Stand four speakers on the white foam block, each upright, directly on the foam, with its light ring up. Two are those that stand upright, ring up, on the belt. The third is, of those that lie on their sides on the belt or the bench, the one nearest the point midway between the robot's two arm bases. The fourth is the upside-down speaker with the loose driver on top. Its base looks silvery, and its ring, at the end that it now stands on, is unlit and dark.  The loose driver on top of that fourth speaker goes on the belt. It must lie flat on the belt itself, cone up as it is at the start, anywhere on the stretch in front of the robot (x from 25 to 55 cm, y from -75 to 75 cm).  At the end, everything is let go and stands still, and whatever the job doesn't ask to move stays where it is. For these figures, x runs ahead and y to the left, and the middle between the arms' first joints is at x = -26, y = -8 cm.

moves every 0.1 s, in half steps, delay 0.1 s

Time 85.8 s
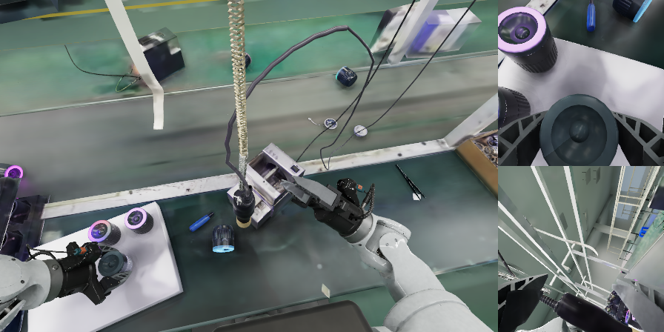C562 R518614303417463543479591537078e603638204 L421663270535589530566499425058e406547197

L500502500500500500522
L499500502502500501518
hold
hold
hold
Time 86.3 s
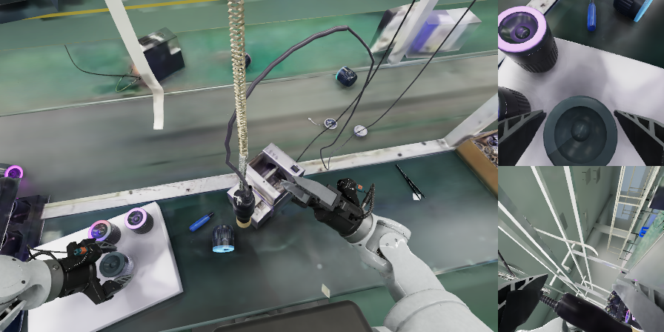C562 R518614303417463543479591537078e603638204 L421662270535589530565500424078e407546196

hold
L493478493
L483456485
L485448489504522501500
L495448496509544501500
L518456516510566503500
L539464531512582504500
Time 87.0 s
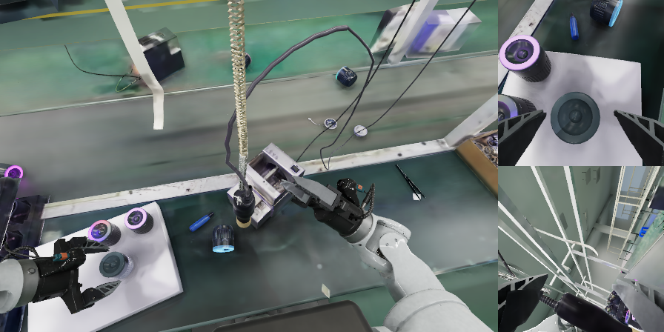C562 R518614303417463543479591537078e603638204 L421652268543588521539503408078e408545196

L562470540513588507500
L571474542513588509500
L583478543518588513500
L588482542522584514500
L600488536527582514500
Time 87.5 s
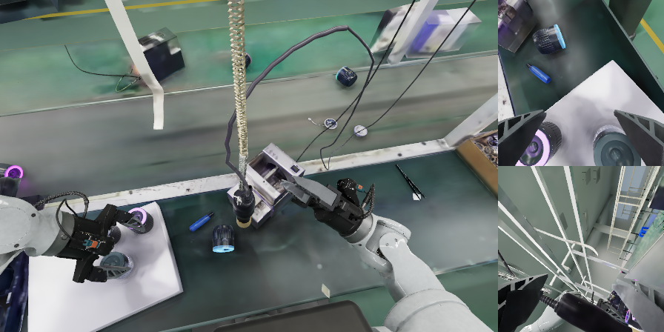C562 R518614303417463543479591537078e603638204 L441646278539592498454517413078e399554208

L604496531532582514500
L611506524539582508500
L611514517542580506500
L606526508540574499500e494518552
L600536501537570493500e488534551
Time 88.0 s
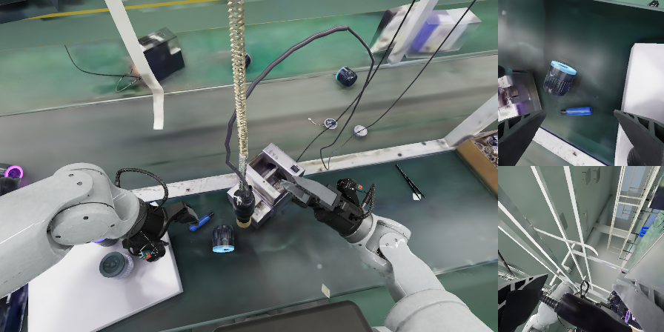C562 R518614303417463543479591537078e603638204 L465648285532594508411533468078e396558221

L572538496524550490500
L543536492512532494500
L520520497507514497500
L508506496
hold
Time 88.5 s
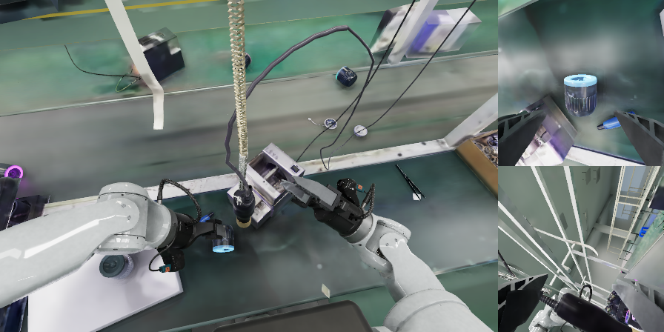C562 R518614303417463543479591537078e603638204 L475655285539592511408539497078e396562230

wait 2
L508518503
L514536505498498499500
L518554503494496501500
L521564505
L522562501
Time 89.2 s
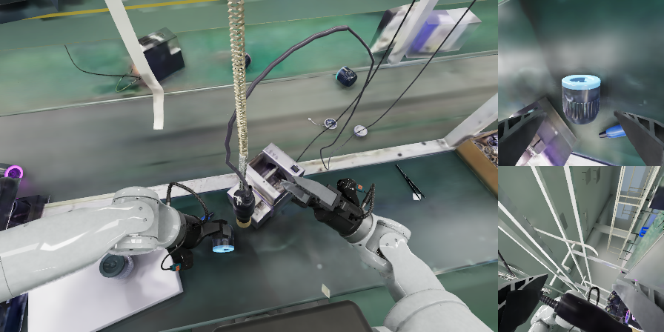C562 R518614303417463543479591537078e603638204 L479664287538592512408539495078e398563238

L522556501
L516542502
L512530501
L506516499498498499460
L501506498498498499460e497510500
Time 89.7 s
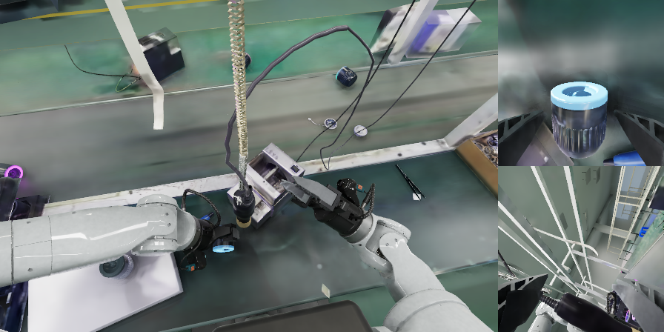C562 R518614303417463543479591537078e603638204 L482674287539592511408540494061e401565249

L500500500500500500460
L499500502500500500460
L499500502500500500460
L500500500500500500460
hold
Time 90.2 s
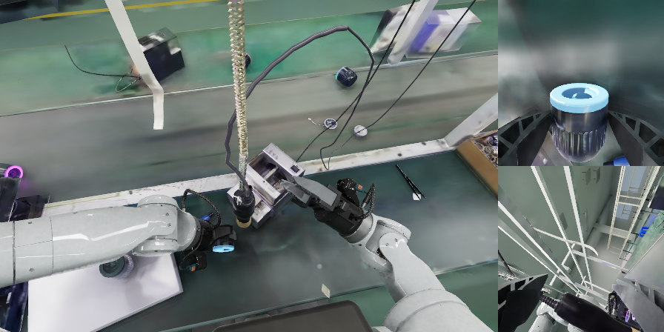C562 R518614303417463543479591537078e603638204 L482673287539591510409540493057e399567244

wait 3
L500484500498496496490
L500468500497492493490
L488456499489468477490
L477454494480448463490
L465458490476442455490
L462462485474442454490
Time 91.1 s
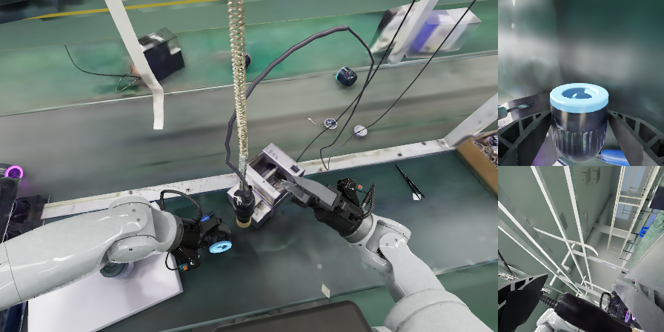C562 R518614303417463543479591537078e603638204 L478664285556582514428556460057e395579225

L463466486476446458490
L469464488479452458490
L465458484479448448490
L447458481477442444490e601594354
L434466472475438442490
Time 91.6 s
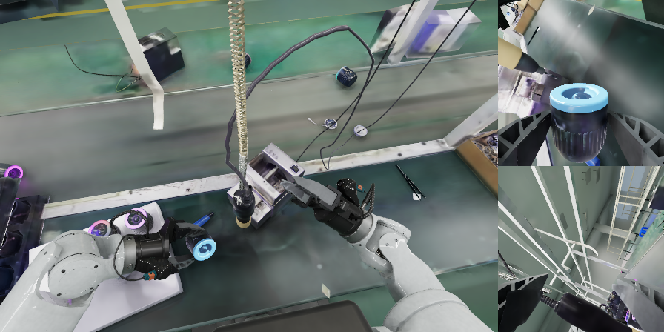C562 R518614303417463543479591537078e603638204 L468655280577557529484562423057e404615183

L431472465475438442490
L432478461478440442490
L433482459479438440490
L436492456481436441490
L437500454482436443490
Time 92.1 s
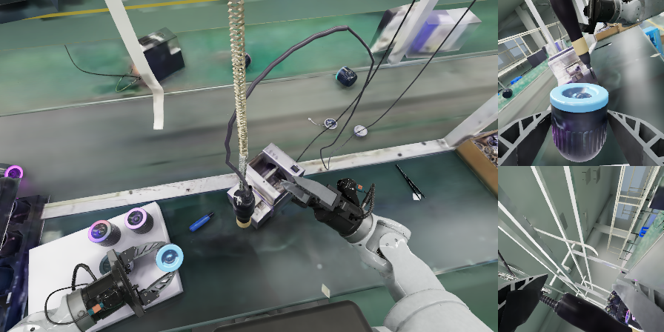C562 R518614303417463543479591537078e603638204 L449648269569519569563530429057e437618156

L443522459484436447490
L453542463485438449490e635496474
L478552476491458464490e600518496
L495552494497478480490
L500536503499492492490
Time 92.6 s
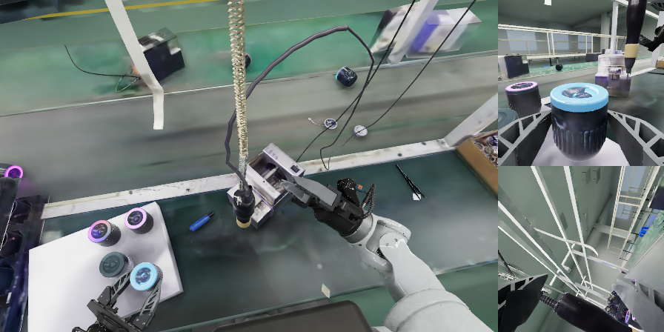C562 R518614303417463543479591537078e603638204 L441658263543509590590501457057e459616149

L500522503
L500510503e509518509
Le508514506
hold
hold
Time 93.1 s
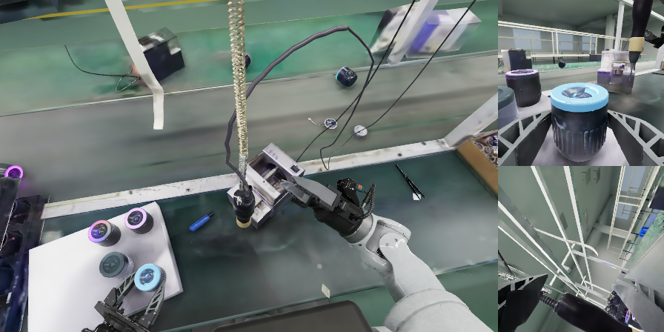C562 R518614303417463543479591537078e603638204 L441661263543508590590500457057e461619151

hold
L499498502502500501522
L499498502500500500522
L500500500500500500518
hold
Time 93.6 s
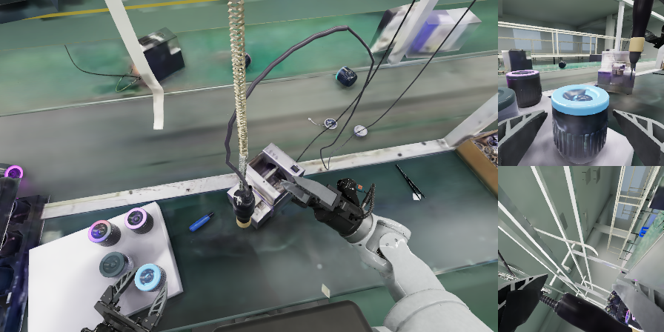C562 R518614303417463543479591537078e603638204 L441661263543508590590500457078e461619150

hold
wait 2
L493490483
L485480467
L472468440
L462456420e522456484
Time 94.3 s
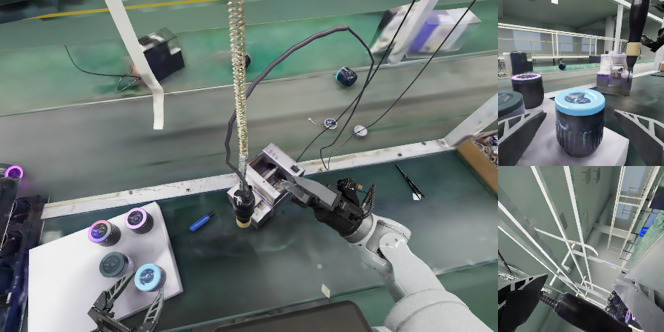C562 R518614303417463543479591537078e603638204 L439656257543506590590500457078e462615149

L464464427e523466489
L468472445
L484486471
L493500490
L500500497
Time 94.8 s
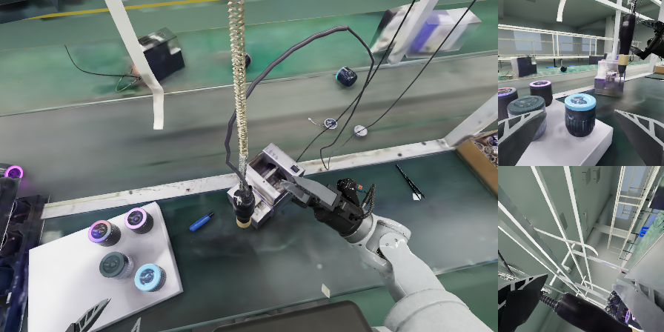C562 R518614303417463543479591537078e603638204 L433650245543508590590500457078e464609147

hold
hold
hold
hold
hold
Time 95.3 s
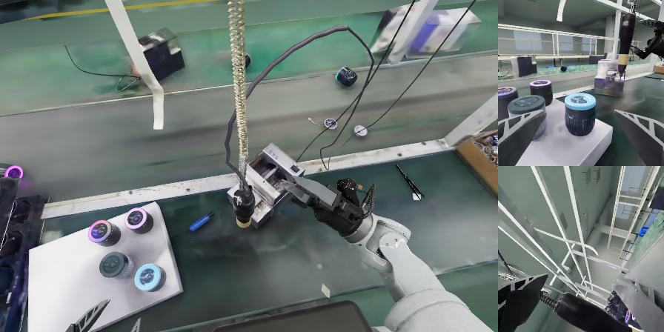C562 R518614303417463543479591537078e603638204 L433650245543508590590500457078e464609147

hold
hold
hold
hold
hold
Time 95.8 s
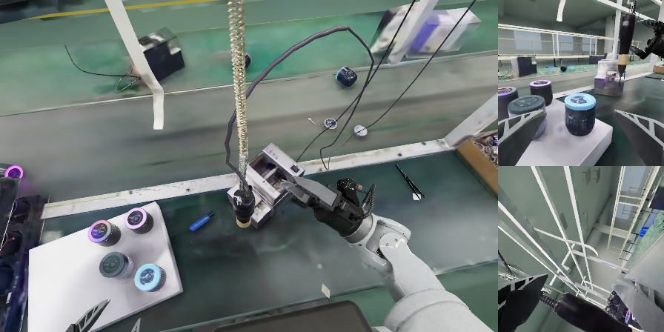C562 R518614303417463543479591537078e603638204 L433650245543508590590500457078e465609147

hold
hold
hold
hold
hold
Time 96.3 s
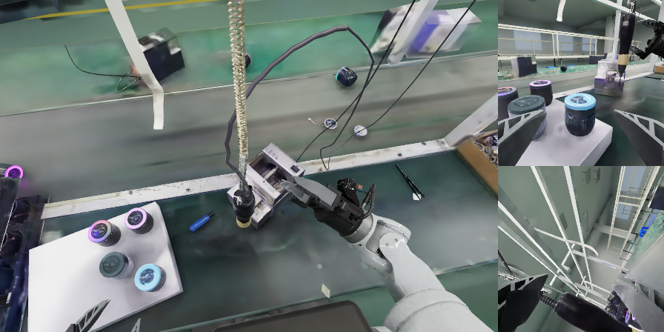C562 R518614303417463543479591537078e603638204 L433650245543508590590500457078e465609147

done
